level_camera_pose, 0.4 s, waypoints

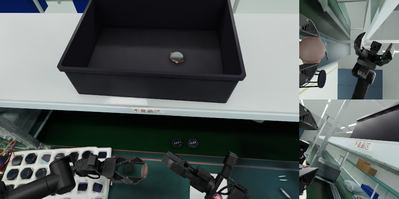R 17 649 185, -83 -9 55, 18 89 41, 76. L -73 784 163, 100 1 -8, -8 0 -100, 56. Camera 1017, -5 84 54, 100 6 0
R504662296417491555518589541076 L482696291600501492492500400056

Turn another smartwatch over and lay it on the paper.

R497687293417476550481597514076 L482693292599492491491500400015
